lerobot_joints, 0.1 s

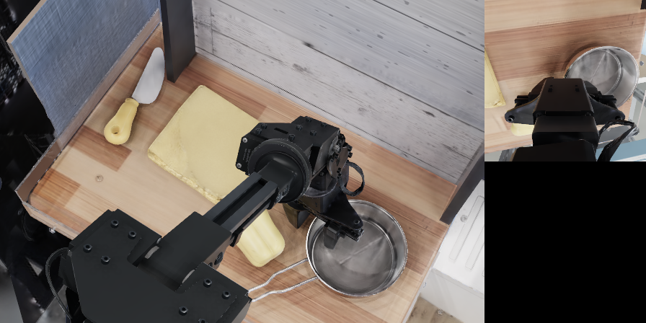R joints -2 27 12 -8 52 10, 347 -27 24, -3 -13 -99, -10 -99 14, 30. Camera 72 -106 778, 36 21 -91, 52 -86 0
{"j1.pos": -2.0, "j2.pos": 26.8, "j3.pos": 11.6, "j4.pos": -7.9, "j5.pos": 51.5, "j6.pos": 9.6, "grip.pos": 59}

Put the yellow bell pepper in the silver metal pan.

{"j1.pos": -1.4, "j2.pos": 21.2, "j3.pos": 9.9, "j4.pos": -7.0, "j5.pos": 57.5, "j6.pos": 5.8, "grip.pos": 60}
